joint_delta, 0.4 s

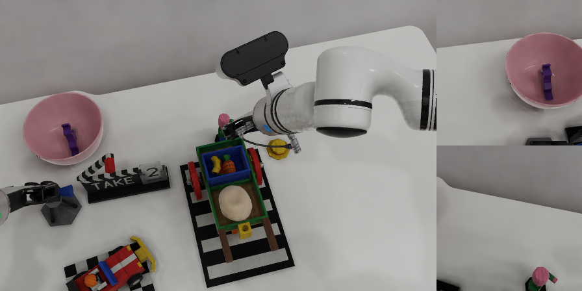R joints 66 93 -148 -73 49 52 59, 480 -66 138, 47 17 -87, 30 -95 -2, 36. L joints -21 -84 108 93 -44 -63 -22, 438 290 148, 50 -9 -86, -16 -99 1, 58. Camera 111 68 804, 45 -11 -89, -25 -97 0

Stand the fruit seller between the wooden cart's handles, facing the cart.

R501511493512487496500501 L500500500500500500500502
